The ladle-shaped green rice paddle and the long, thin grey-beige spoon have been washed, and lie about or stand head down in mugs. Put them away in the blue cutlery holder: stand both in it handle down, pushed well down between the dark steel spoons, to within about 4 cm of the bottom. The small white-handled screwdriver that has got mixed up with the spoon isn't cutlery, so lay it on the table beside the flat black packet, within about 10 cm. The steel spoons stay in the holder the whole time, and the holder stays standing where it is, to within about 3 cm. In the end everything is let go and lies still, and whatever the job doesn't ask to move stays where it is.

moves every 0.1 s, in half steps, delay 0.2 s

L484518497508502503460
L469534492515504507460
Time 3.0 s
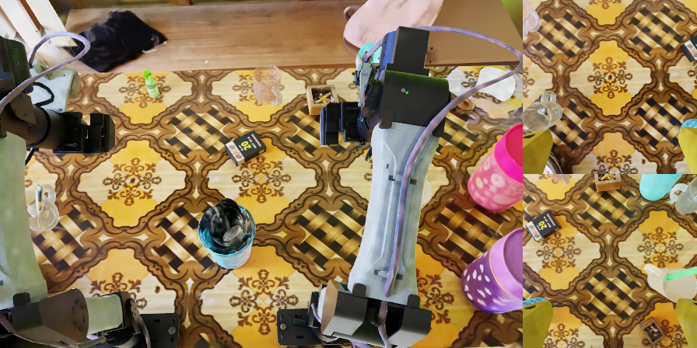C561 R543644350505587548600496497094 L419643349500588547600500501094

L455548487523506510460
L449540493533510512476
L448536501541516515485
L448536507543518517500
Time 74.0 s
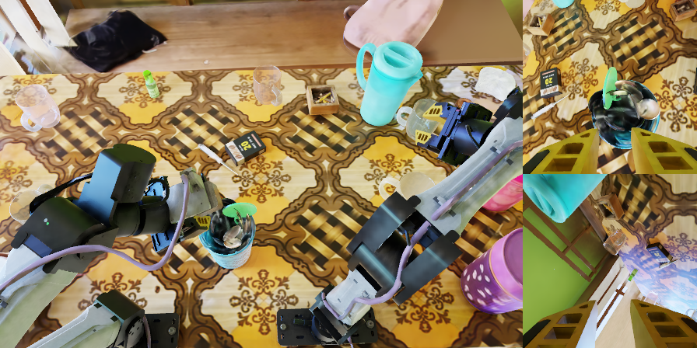C561 R571649356461565565465555424025 L477657319560572536534517408024

hold
hold
hold
hold
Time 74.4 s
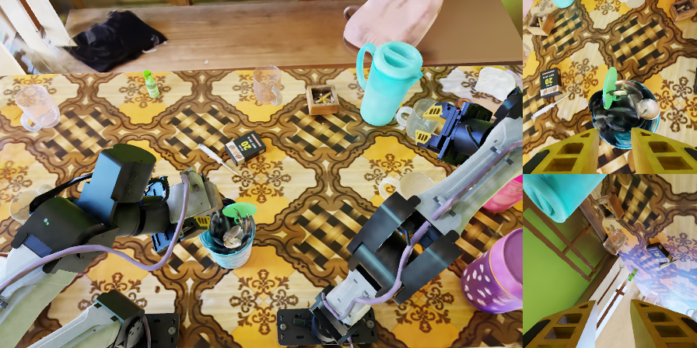C561 R571649356461565565465555424025 L477657319560572536534517408024

hold
hold
hold
hold
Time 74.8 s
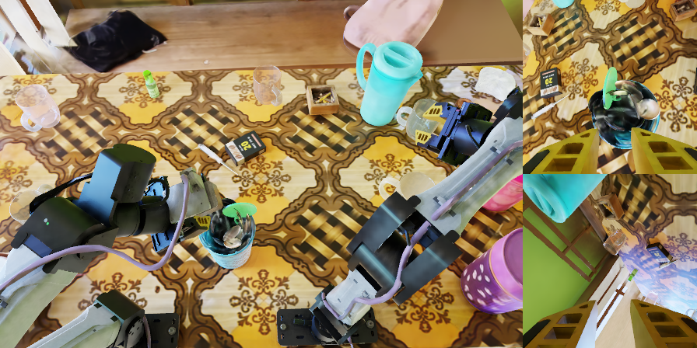C561 R571649356461565565465555424025 L477657319560572536534517408024

done
